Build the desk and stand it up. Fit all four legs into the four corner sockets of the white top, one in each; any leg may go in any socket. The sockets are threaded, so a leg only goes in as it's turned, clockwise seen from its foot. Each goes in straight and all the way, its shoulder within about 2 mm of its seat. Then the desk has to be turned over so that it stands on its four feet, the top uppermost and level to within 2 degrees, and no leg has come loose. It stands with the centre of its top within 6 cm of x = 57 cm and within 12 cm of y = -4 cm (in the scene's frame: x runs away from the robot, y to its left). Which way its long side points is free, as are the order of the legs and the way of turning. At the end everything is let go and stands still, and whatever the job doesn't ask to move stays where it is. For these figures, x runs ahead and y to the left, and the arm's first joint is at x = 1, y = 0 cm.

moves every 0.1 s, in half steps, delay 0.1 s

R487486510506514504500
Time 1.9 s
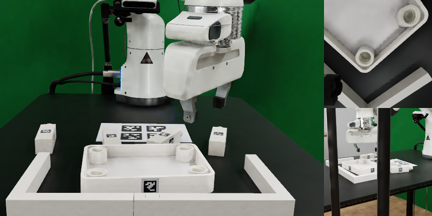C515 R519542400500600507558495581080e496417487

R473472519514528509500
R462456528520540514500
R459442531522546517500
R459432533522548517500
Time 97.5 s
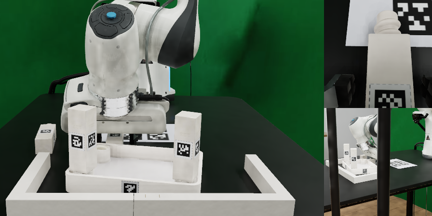C515 R478568437497584554600500505057e504428476

R497502499501500502466
R497502499501500502480
R497502499501500502493
R497502499501500502493
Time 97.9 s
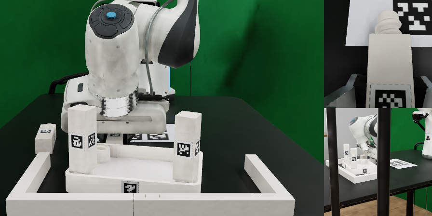C515 R478568437497584554600500505031e504427477

R497502499501500502493
R499460498500498500490
R501418497
R512404491494494490490
R524400484488490479490
R534418482479482469490
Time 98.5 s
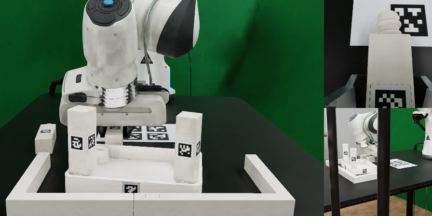C515 R479561434500586551600496506031e502423480

R539440485475480465490
R544460485472478462490
R543472483469478460490
R542476481470476462490
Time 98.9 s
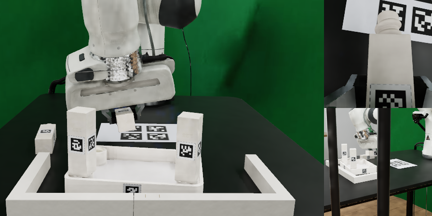C515 R485554431510591540596481519031e499417486

R541474479468474463490
R541472479467472466490
R541470479465470466490
R540470480466470468490
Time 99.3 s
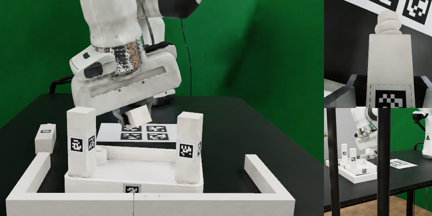C515 R491553426522594527588469536031e496415489

R538470483465470471490
R538470481465470471490
R538470481463470472490
R538470481463470472490
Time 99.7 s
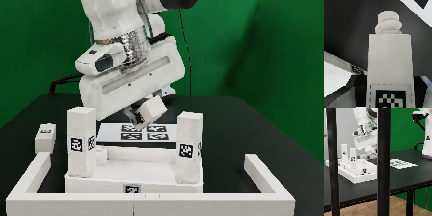C515 R496550422533593515576465555031e494413491

R538470481462470474490
R536470482460472475490
R538470481460474475490
R538470481459474473490
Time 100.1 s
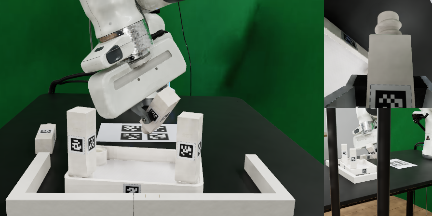C515 R501548419543590502562468572031e492412492

R538470481457476474490
R535470480457478474490
R537470479457480472490
R539468478456482470490
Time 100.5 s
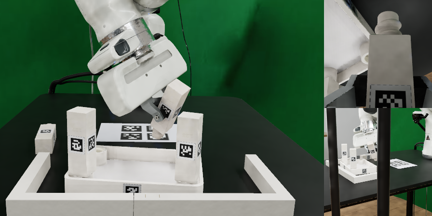C515 R506546415555583489550478584031e490412492

R541468478457484467490
R540468476456486466490
R539468474458490465490
R537476473461492466490
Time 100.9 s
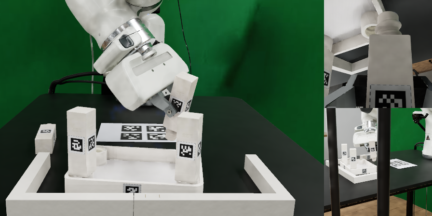C515 R511543412568570476542491590031e488412492

R535486475464494469490
R527494481475496475490
R520504486485496484490
R516510485491498488490
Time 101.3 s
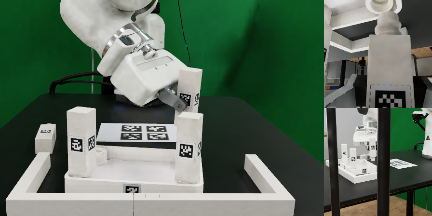C515 R513542411575558469539498592031e486413491

R515512483493498492490
R514512482493498492490
R514514482494498491490
R514510480494500491490
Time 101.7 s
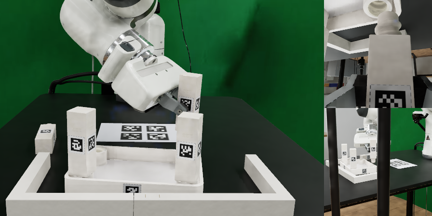C515 R514544411576558469539499592031e486415489

R512506480494500491490
R512500480495500493490
R510496481495500493490
R510494481495500493490
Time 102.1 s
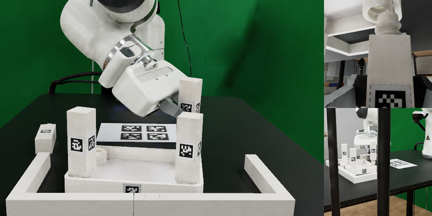C515 R514546411576557468539499592031e485416488

R511494483495500493490
R509496486495498493490
R506500489
R502502495
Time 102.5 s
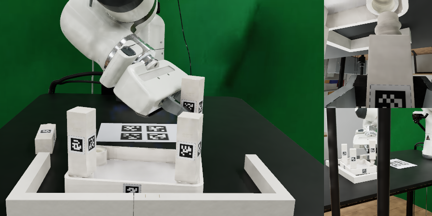C515 R515545409577554468539500592031e485416487

hold
hold
hold
hold
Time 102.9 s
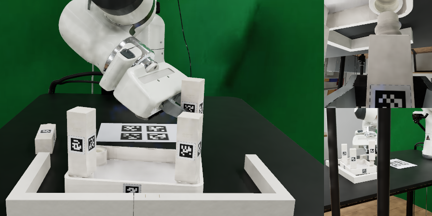C515 R515545409578554468538500592031e485417486

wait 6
R497502499
R494508496
R491512495
R489516494
R491518495
R492518497
R495518498
R497518497
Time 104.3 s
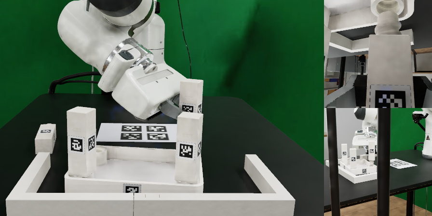C515 R515546409578554467538500592031e484417486

R497516497
R496516495
R496516495
R496518495
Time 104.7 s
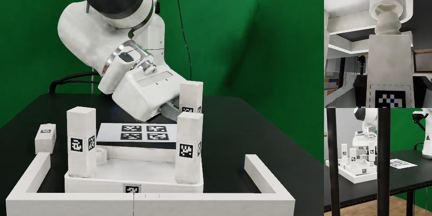C515 R515547409578554468538500592031e484418485

R496520495
R496522495
R496524495
R495524493
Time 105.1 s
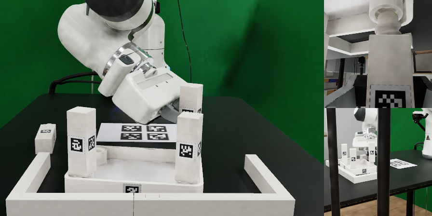C515 R515548409578554468538500592031e484418484

R495520493
R495516493
R496514495
R497512497
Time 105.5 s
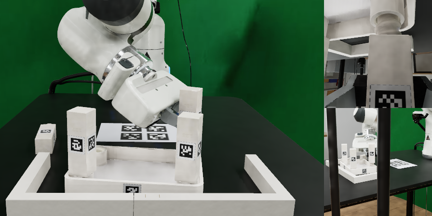C515 R514549409578554468538500592031e484419483

R497510497
R497508499
R497504499
hold
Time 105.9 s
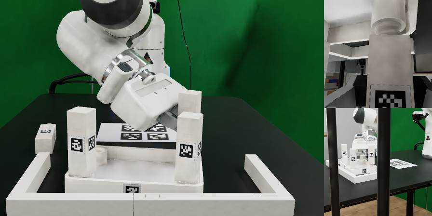C515 R514551408578554468538500592031e484420482

hold
hold
R500500500501502502539
R500500500501502502539
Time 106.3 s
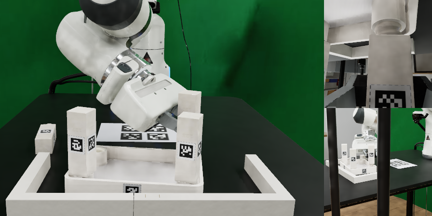C515 R514551408578554468538500592042e484420482

R500500500501500502527
R501500502501500502508
hold
hold
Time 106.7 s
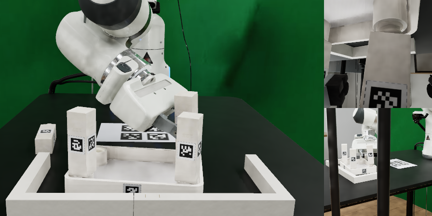C515 R514551408578554467539500592069e484420482

hold
R499480503502500506500
R495458504504500509500
R498446505507500519500
R499438509512498525500
R504448516520498535500
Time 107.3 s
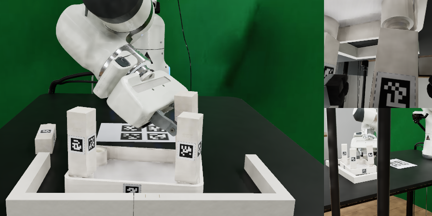C515 R512548406573559466540502592069e485418485

R506462521523496543500
R508476525525498548500
R508484525526498550500
R507490523526498550500
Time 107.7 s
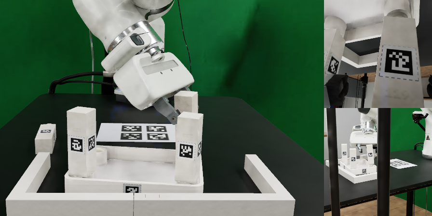C515 R513545406557578474539501592069e491414489

R504490520524500551500
R498490518523500549500
R496490517522500550500
R496490517522502550500
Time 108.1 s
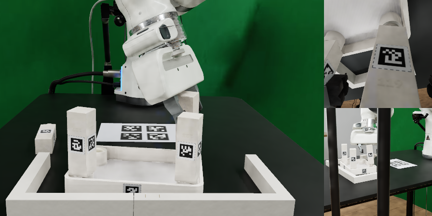C515 R514545406535593486538500593069e497413491

R496490517522502550500
R497490519522502551500
R497490519522502551500
R496492517516502535500
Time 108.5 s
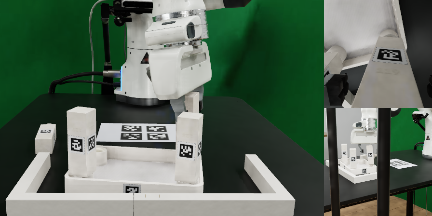C515 R514545408509600496538500593069e503413493

R495492509510502520500
R490496502506502510500
R486498501505502507500
R487498501505502507500
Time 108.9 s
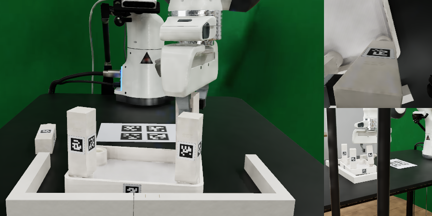C515 R514544409503600498538501592069e506413494

R492498501505500507500
R496498500504500505500
hold
hold
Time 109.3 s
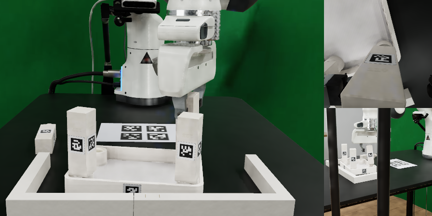C515 R513544409500600500539500592069e506413494

hold
hold
hold
R500500500500498500462
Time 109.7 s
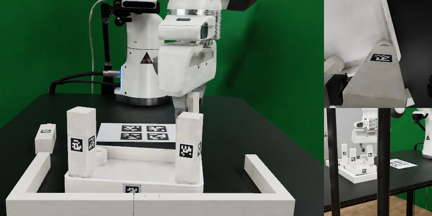C515 R513544409500600500538500592069e506413494

R500500500500496500462
R500500500500490500477
R503500501500484500495
R503500501500460500500
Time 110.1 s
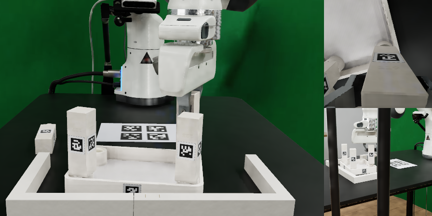C515 R513544409499600500536500593032e506413494

R503500501499438498500
R503502501501406497500
R499502503501382497500
R497500503501368497500
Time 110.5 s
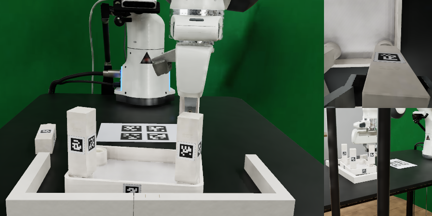C515 R514544408499600500497500600033e505413493

R496500506503362497500
R498500507503360497500
R500498506503358497500
R502496506500358496500
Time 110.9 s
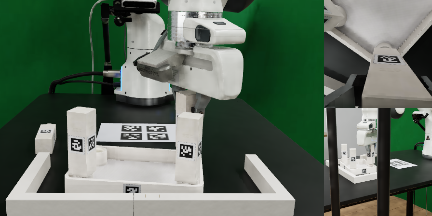C515 R513544408498600500432499573032e501413492

R501494508503358497500
R501494508503358497500
R501494508503358497500
R501494508501358497500
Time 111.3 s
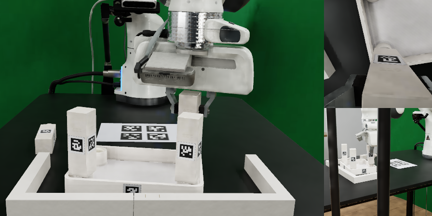C515 R513544408498600501400498508032e497413491

R498494507501358497500
R498494507501400497500
R500496506501442497500
R500496506501474497500
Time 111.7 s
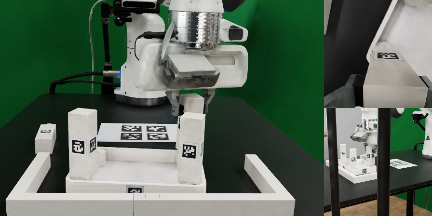C515 R513544408498600501411499454032e495413491

R502496506501486497500
R502496506501490497500
R500496504499492498500
R499496503
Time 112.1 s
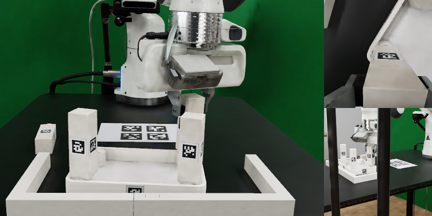C515 R513544408498600501414499450032e494413491

R500496504
R500496504
R500496504
R500496504
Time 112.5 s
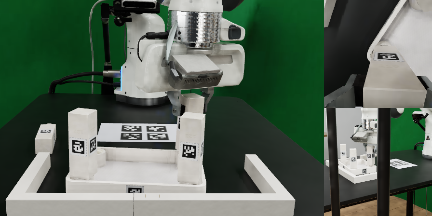C515 R513544408499600501414500449032e494413491

R500496504
R500496504
R499496503499504498500
R499496503499506498500
R500498500499512498500
R502498499499518498500
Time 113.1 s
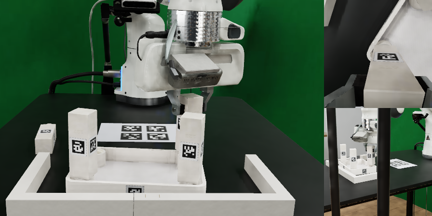C515 R513544408499600501414499449032e494413491

R502500499499546498500
R504500499499570498500
R504502499499606498500
R504502499499632498500
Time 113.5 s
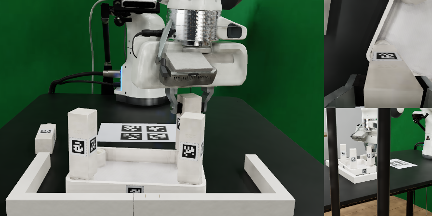C515 R512544408499600501403499475032e494413491

R506502500499648498500
R506502500497654499500
R506502500497656499500
R506502500497658499500
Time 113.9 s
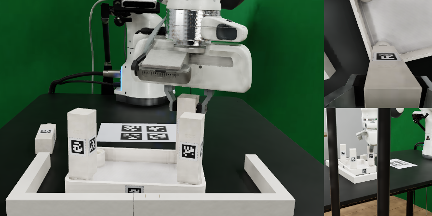C515 R512543408498600501413498549032e496413492

R507502502499658496500
R506502500499658496500
R506502500497658497500
R506502500497660499500
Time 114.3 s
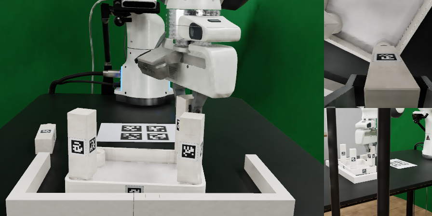C515 R512543408499600501475499597032e500413493

R506502500497660499500
R508502499497660497500
R507502497497658497500
R507504495497658499500
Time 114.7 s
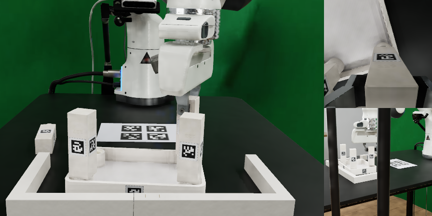C515 R512543409499600501553500585032e503412494

R506504493497658499500
R508506493497658499500
R508508493497658499500
R507510491498658501500
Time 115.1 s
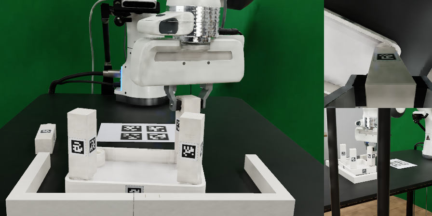C515 R513542410500600500598500520032e507412495

R506510489498658501500
R506510489500656500500
R506510487500656500500
R505510485501656502500
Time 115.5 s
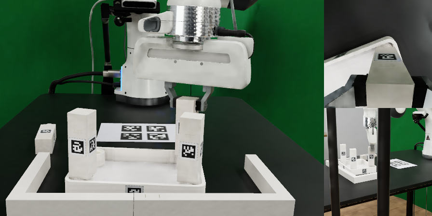C515 R513542410500600500582500443032e511413496

R504510483501658502500
R504510483501658502500e552522495
R505510481500656504500
R505508479501656504500
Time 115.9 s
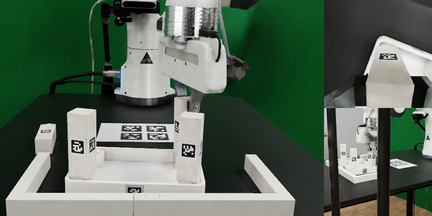C515 R513543411501600500514500401032e515413498

R505508479501610504500
R506508478500562504500
R508508477499530503500
R506508478499516503500
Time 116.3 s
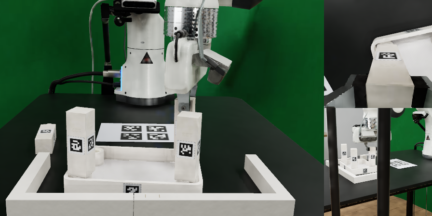C515 R512543411500600501472501404032e518414498

R507508480499510503500
R507508480499508503500
R508508482500506504500
R507506484
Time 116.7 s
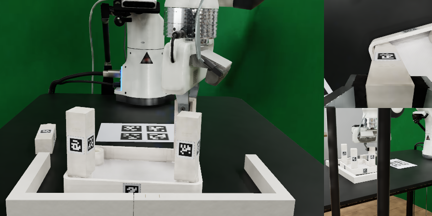C515 R513543410500600501468501405032e519415497

R504502488
R501496491
R499492496
R497492499
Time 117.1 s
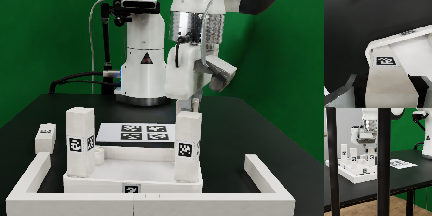C515 R514545408498600501467500406032e522417497

R498494501
R499494503
R501494502
R501494502
R501494502
R501494502
R499494503
R499496503
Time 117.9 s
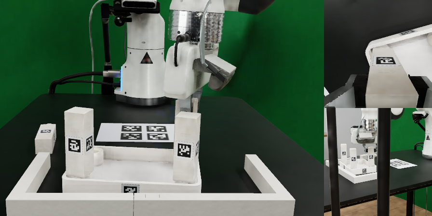C515 R513544408498600500467500406032e522417497

R500498504
R500500504
R500502504
R498502507
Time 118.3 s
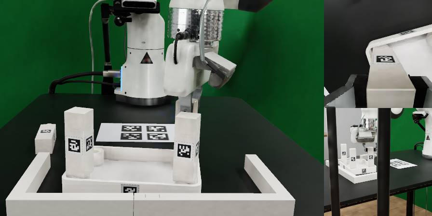C515 R513543408499600500466500406032e522417497

R500502506
R500502506
R500502504
hold
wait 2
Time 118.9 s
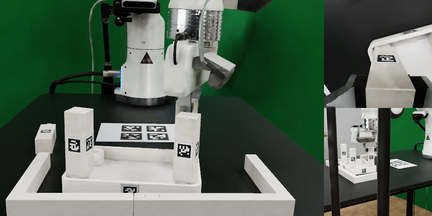C515 R513544408499600501467500406032e521417497

hold
R496500500500496500536
R493500503500492500536
R493500503500470500522
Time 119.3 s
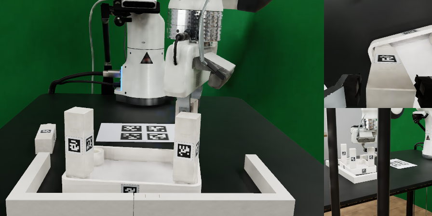C515 R513544408499600501469501405063e521417497

R494500502500450500500
R496500500498420501500
R496498500496398501500
R496498500496384501500
